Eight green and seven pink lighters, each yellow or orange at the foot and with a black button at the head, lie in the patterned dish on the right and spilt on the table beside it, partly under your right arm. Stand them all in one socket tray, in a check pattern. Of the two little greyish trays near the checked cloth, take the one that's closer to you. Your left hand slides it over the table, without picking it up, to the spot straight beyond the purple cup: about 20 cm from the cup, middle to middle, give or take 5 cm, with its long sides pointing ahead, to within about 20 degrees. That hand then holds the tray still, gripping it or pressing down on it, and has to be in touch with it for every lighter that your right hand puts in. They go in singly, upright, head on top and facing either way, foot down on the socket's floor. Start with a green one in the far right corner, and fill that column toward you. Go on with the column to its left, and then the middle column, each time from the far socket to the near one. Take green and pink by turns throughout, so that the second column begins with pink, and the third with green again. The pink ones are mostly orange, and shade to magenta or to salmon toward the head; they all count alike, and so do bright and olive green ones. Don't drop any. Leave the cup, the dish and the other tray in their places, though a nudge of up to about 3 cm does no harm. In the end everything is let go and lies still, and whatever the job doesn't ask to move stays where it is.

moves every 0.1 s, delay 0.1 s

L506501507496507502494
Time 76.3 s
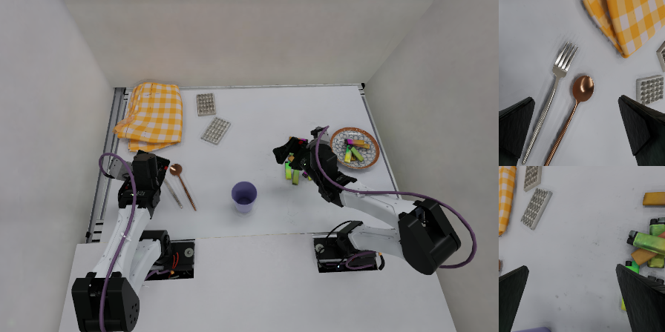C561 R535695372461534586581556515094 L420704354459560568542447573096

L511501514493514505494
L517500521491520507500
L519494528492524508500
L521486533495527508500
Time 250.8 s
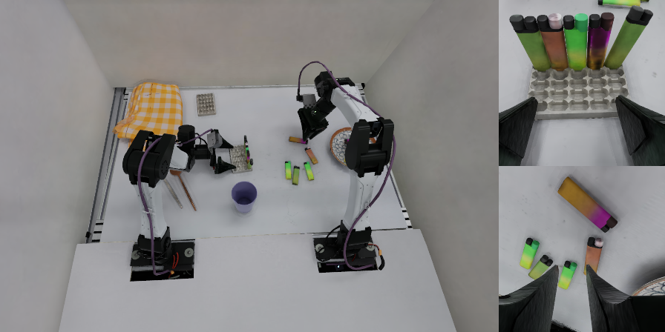C561 R560709396469595503587528540029 L489722382598516513513501401090

R519495516499509491500 L499510498497499503500
R517494519501508492500 L499510498497499503500
R515495519501507493500 L499509498498499502500
R512494514502506495500 L499509498498499502500
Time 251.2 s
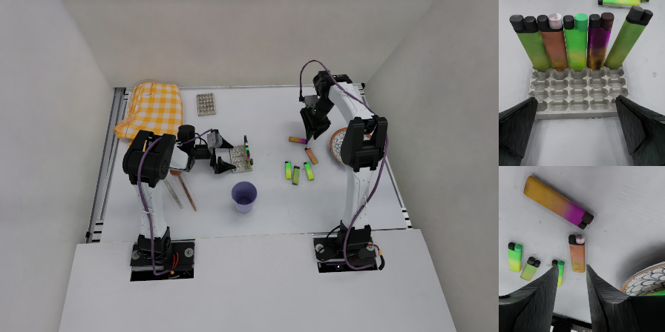C561 R564712398480598498593520532029 L489722382598516513513501401090

R508491514500527498500 L499509498498499503500
R505488513498549501500 L499510498497499503500
R503487514496568502500 L499510498497499503500
R503488516495578502500 L499509498498499502500
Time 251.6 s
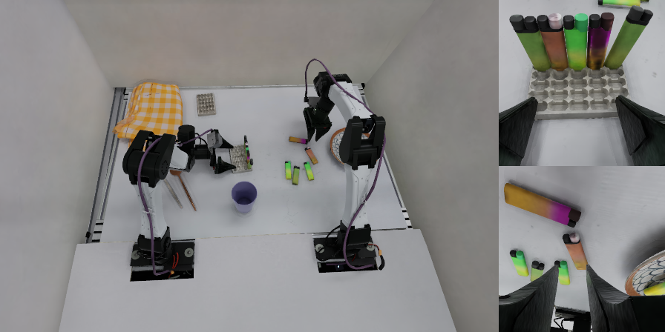C561 R566713398484599495598517506029 L489722382598516513513501401090

R500489515494582502500 L499509498498499502500
R498488515494584502500 L499509498498499503500
R498482518496585501500 L499510498497499503500
R498473523499586500500 L499510498497499503500
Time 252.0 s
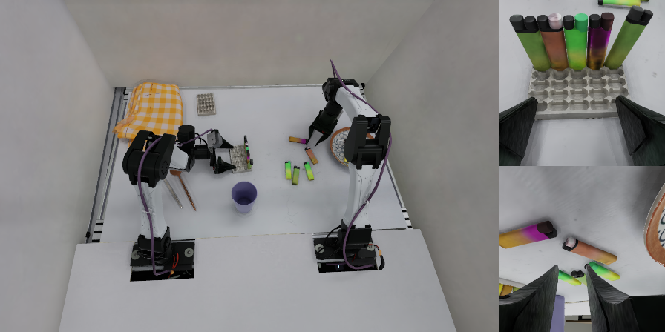C561 R567718395484598489575506435029 L489722382598516513513501401090

R499469526501587499500 L499509498498499502500
R500469526501587499500 L499509499498499502500
R501476526504564500500 L499509498498499503500
R502481526507541501500 L499510498497499503500
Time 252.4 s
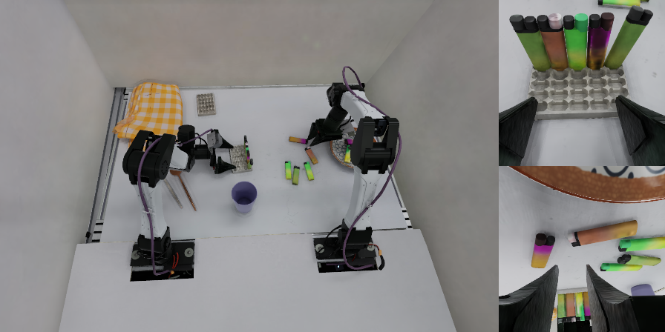C561 R566716395484598491507493401029 L489722382598516513513501401090

R503486526510522502500 L499510498497499503500
R502487521510511502500 L499509498498499502500
R502486519510506502500 L499509498498499502500
R502484518510503502500 L499509498498499503500
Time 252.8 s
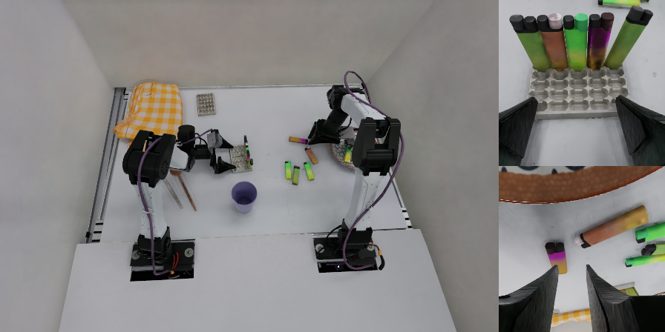C561 R566718397484599494483491402029 L489722382598516513513501401090

R502483517510502502500 L499510498497499503500
R502483515510502502500 L499510498497499503500
R502483514509501502500 L499509498498499502500
R502483514509501502500 L499509498498499502500
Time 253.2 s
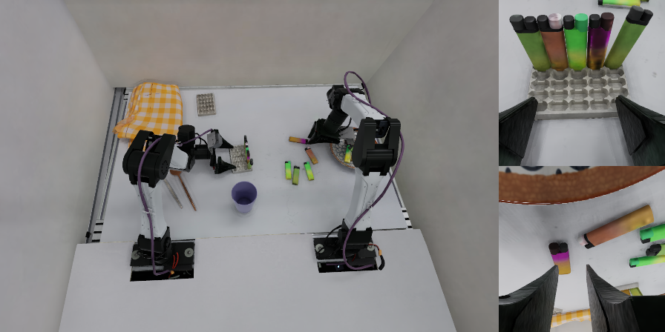C561 R566718397484599495481492402029 L489722382598516513513501401090

R502481515510501502500 L499509498498499503500
R501481516510501502500 L499510498497499503500
R501481514509501502500 L499510498497499503500
R501483511507501501500 L499509498498499502500
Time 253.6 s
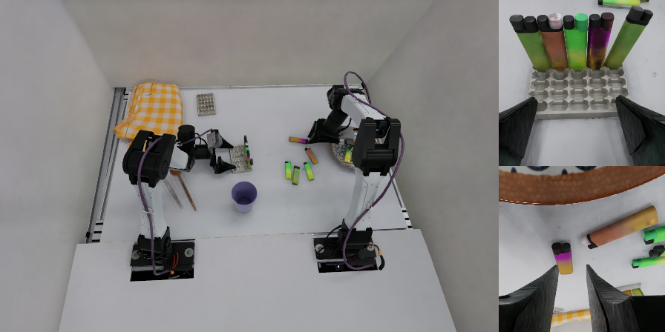C561 R566718399484599498481494402029 L489722382598516513513501401090

R500487507505500501500 L499509498498499502500
R499493505503500501500 L499509498498499503500
R498497503 L499510498497499503500
R499499502 L499510498497499503500
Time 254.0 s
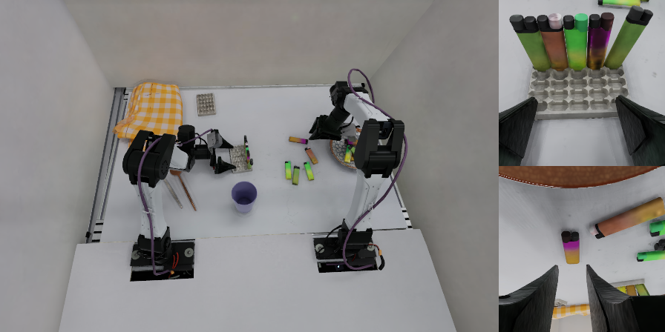C561 R567714400483599503480499402029 L489722382598516513513501401090

R499499502 L499509498498499502500
L499509498498499502500
L499509498498499503500
L499510498497499503500
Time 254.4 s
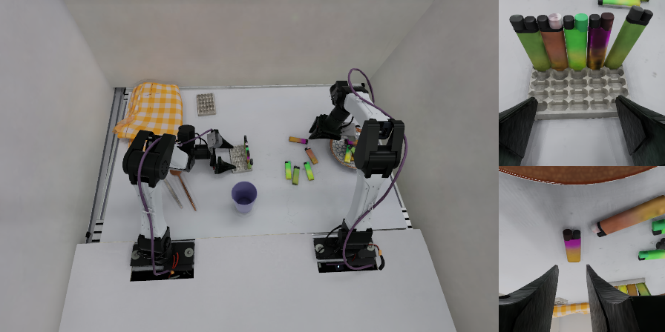C561 R566714401483598503480500402029 L489722382598516513513501401090

L499510498497499503500
L499509498498499502500
L499509498498499502500
R500502499 L499509498498499503500
R500502499 L499510498497499503500
R500502499 L499510498497499503500
R500502499 L499509498498499502500
R500502499 L499509498498499502500
L499509498498499503500
R501502499503477499471 L499510498497499503500
R501502499507454498471 L499510498497499503500
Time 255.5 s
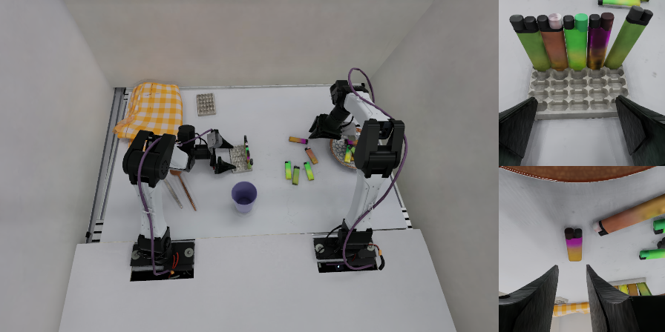C561 R566713401483598504481501402025 L489722382598516513513501401090

R500502499510433497480 L499509498498499502500
R500509494510422496500 L499509498498499502500
R501514489509417495500 L499509498498499503500
R501514486509414494500 L499510498497499503500
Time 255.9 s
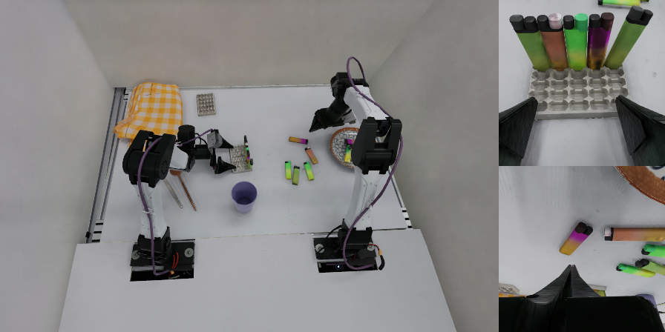C561 R567711404482598508534513407000 L489722382598516513513501401090

R499511487510412494500 L499510498497499503500
R497510489511410495500 L499509498498499502500
R497510490511410494500 L499509498498499502500
R500511492511410494500 L499509498498499503500
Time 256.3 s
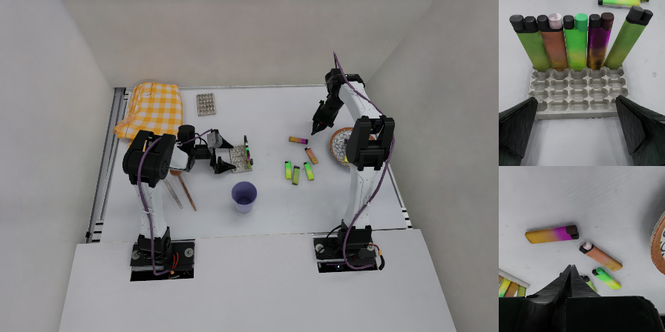C561 R567711403482598506590519460000 L489722382598516513513501401090

R489502487510427496500 L499510498497499503500
R478491483509443499500 L499510498497499503500
R467481478509457501500 L499509498498499502500
R461471475510464503500 L499509498498499502500
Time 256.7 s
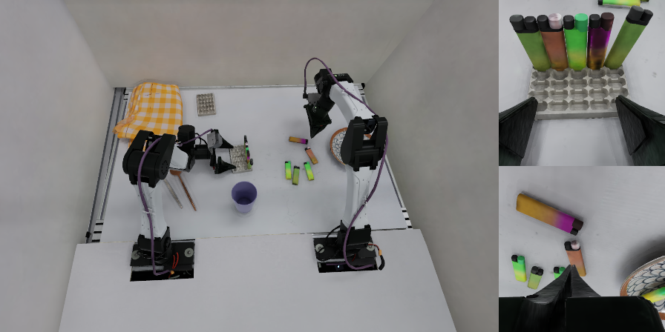C561 R564712400482598502595517525000 L489722382598516513513501401090

R459465477512469505500 L499509498498499503500
R459467480512472506500 L499510498497499503500
R469480484508478505500 L499510498497499503500
R468487483507479505500 L499509498498499502500
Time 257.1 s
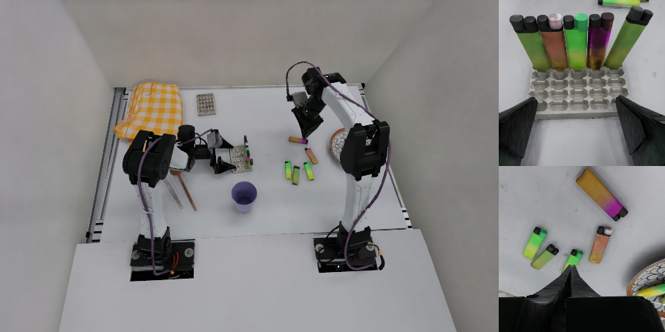C561 R553701392478597504583517553000 L489722382598516513513501401090

R466491481506479505500 L499509498498499502500
R470492483506482504500 L499509498498499503500
R463488482508480506500 L499510498497499503500
R461488482509479507500 L499510498497499503500
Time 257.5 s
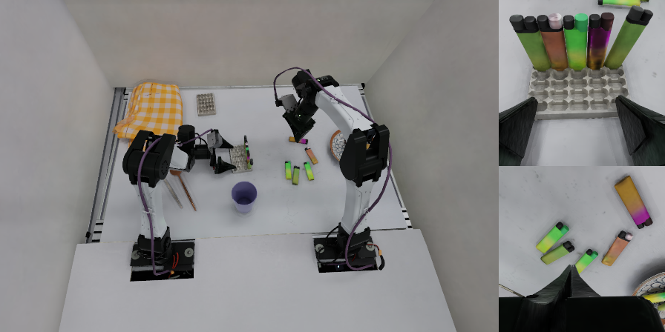C561 R545699386474597504573517567000 L489722382598516513513501401090

R467491484507482506500 L499509498498499502500
R463492483508480506500 L499509498498499502500
R461493482508479507500 L499509498498499503500
R467496484507482506500 L499510498497499503500
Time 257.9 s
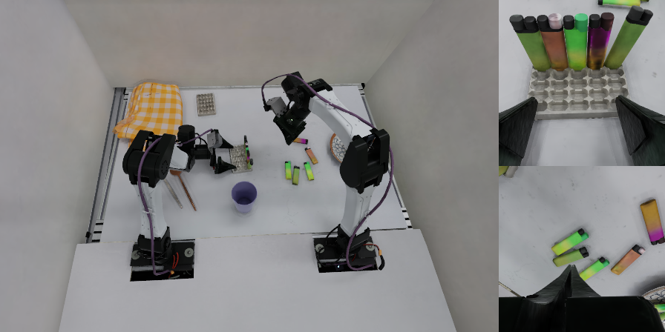C561 R536696381470595504560516578000 L489722382598516513513501401090

R463494481508481507500 L499510498497499503500
R461493481509480507500 L499509498498499502500
R467495484508483506500 L499509498498499502500
R462494482508481507500 L499509498498499503500
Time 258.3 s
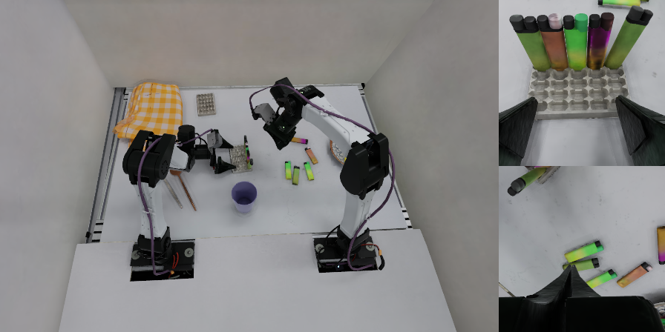C561 R527694375466594504546513588000 L489722382598516513513501401090

R460495481508480508500 L499510498497499503500
R466497484507482507500 L499510498497499503500
R462497481507480508500 L499509498498499502500
R461497481508480509500 L499509498498499502500
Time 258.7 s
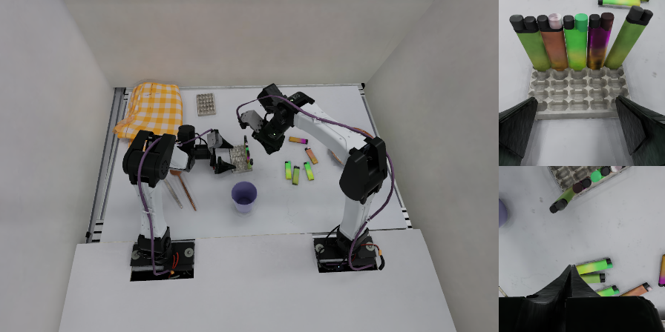C561 R517693369461592502531510595000 L489722382598516513513501401090

R466497483507482508500 L499509498498499503500
R466497482507482508500 L499510498497499503500
R468496485507484508500 L499510498497499503500
R470497486506485508500 L499509498498499502500
